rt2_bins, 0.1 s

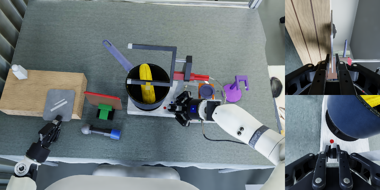R 418 -147 72, 27 56 -78, 95 -3 30, 21. L 354 297 81, 91 -41 0, 0 -1 100, 14. Camera 122 -36 988, 36 1 -93, 4 -100 0

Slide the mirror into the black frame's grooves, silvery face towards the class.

0 122 124 135 128 128 128 195 128 128 128 129 128 128 255
